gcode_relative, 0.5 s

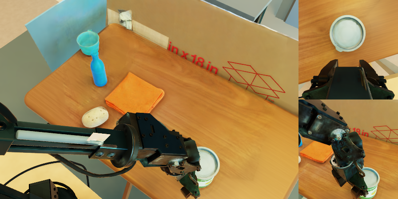R 182 -124 72, 18 -7 -98, -29 -96 2, 39. Camera 16 -184 564, 45 34 -83, 60 -80 0

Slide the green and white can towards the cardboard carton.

G91 G1 X13.9 Y-2.7 Z-30.8 A0.0 B0.0 C0.0 S38.4
